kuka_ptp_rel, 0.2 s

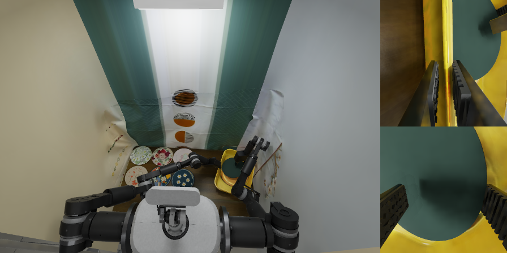R joints 137 -93 -59 -73 -23 122 -44, 514 -413 77, -11 13 -99, 23 -96 -15, 67. L joints -120 -115 156 -59 -31 50 -49, 484 -245 74, 9 -70 -71, -29 -70 66, 12. Camera -109 -58 1276, 63 3 -77, 4 -100 -1

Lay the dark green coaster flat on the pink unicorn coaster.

R: PTP_REL {A1 1.59, A2 0.01, A3 0.04, A4 0.83, A5 -0.62, A6 1.98, A7 0.37}
R: GRIP(64.2)
L: GRIP(0.0)
